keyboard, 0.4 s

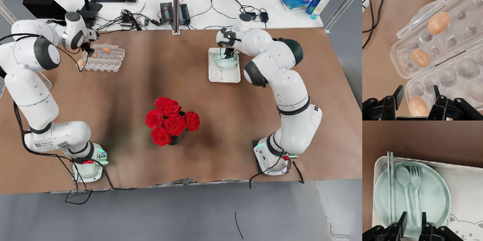R 330 1082 980, -6 99 14, 8 15 -99, 30. L -623 1043 961, -24 95 20, 80 31 -52, 55. Camera 1160, 1 91 40, 100 -1 0

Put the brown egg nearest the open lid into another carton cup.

R> a5 r5 w33 k6 e1 l1 L> d29 f3 w23 i2 e16 j2 x1
